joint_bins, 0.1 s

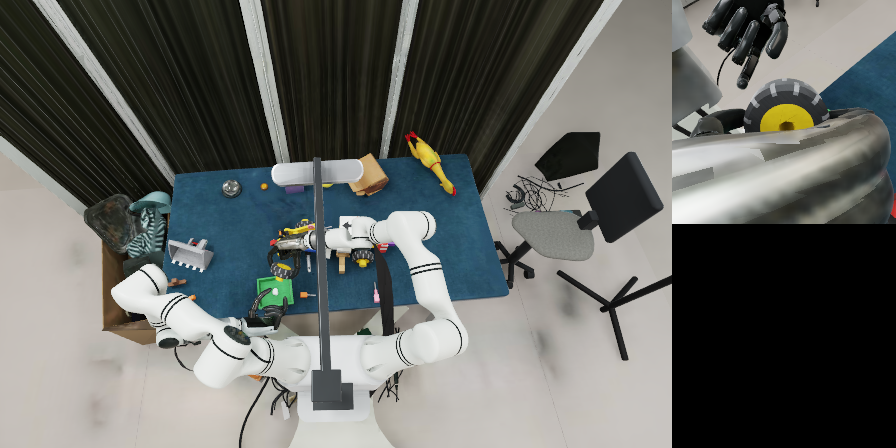R joints 101 -83 -2 -80 96 -23 245, 296 149 172, -74 42 -53, 60 77 -22, 75, tips -9 76 138, -18 141 151, -18 82 83, -33 77 73, -53 77 67. L joints -44 -70 39 -98 125 71 -218, 215 170 173, 90 -42 -7, -39 -75 -54, 46, tips -3 86 144, 13 127 161, 19 77 104, 39 77 99, 54 76 80. Camera -154 7 1356, 45 -3 -89, -6 -100 0

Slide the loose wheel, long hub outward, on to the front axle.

128 128 128 128 128 128 128 75 128 128 128 128 128 128 128 128 128 128 128 128 128 128 128 132 122 128 137 129 139 115 138 128 128 128 128 128 128 128 128 128 128 128 128 128 128 128
